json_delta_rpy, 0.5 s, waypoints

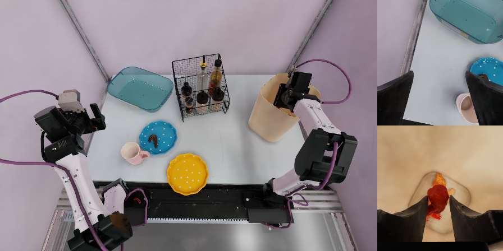R 416 -405 157, 70 -22 -68, -30 -95 0, 34. L 255 408 274, 89 14 -43, 16 -99 0, 85. Camera -124 8 849, 51 3 -86, 1 -100 -3

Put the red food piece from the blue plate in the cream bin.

{"right": {"position": {"x": -0.8, "y": 0.1, "z": -1.9}, "rotation": {"roll": 0.2, "pitch": 0.3, "yaw": -0.4}, "grip": 0.64}, "left": {"position": {"x": 0.2, "y": 0.0, "z": 0.3}, "rotation": {"roll": -0.1, "pitch": -0.2, "yaw": -0.2}}}
